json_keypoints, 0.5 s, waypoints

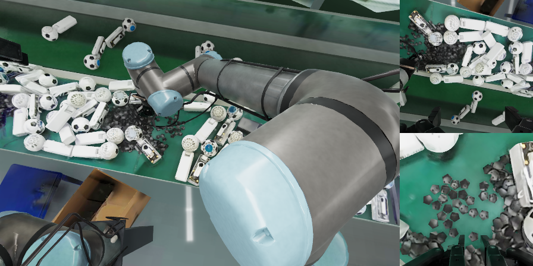R 451 123 52, -1 0 -100, -48 88 1, 25. L 373 361 434, 48 0 -88, -1 100 -1, 88. Camera 69 -2 760, 39 -5 -92, -5 -100 3
{"right": {"points": [452.1, 122.5, 172.0, 462.2, 103.3, 51.9, 440.7, 142.6, 52.1]}, "left": {"points": [315.9, 361.2, 539.5, 373.1, 414.4, 433.7, 373.6, 306.9, 434.6]}}

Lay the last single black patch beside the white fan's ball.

{"right": {"points": [449.2, 125.0, 134.4, 459.2, 105.4, 14.2, 437.6, 145.1, 14.5]}}
